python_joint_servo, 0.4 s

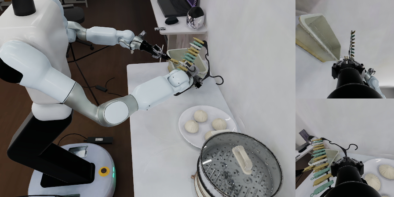R joints -9 80 -22 53 64 -30 1, 759 82 188, 64 59 -49, 47 -81 -35, 6. L joints 60 -45 -23 -88 -110 29 4, 606 269 215, 81 -53 -24, 1 -39 92, 12. Camera 357 -862 974, 8 72 -69, 99 -11 0
right.servo_j([-0.163, 1.395, -0.380, 0.932, 1.119, -0.516, 0.013])
right.gripper.move(0.006)
left.servo_j([1.049, -0.788, -0.393, -1.538, -1.926, 0.499, 0.066])
left.gripper.move(0.012)

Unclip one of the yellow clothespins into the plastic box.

right.gripper.move(0.000)
left.servo_j([0.813, -0.769, -0.250, -1.288, -1.927, 0.558, 0.148])
left.gripper.move(0.000)
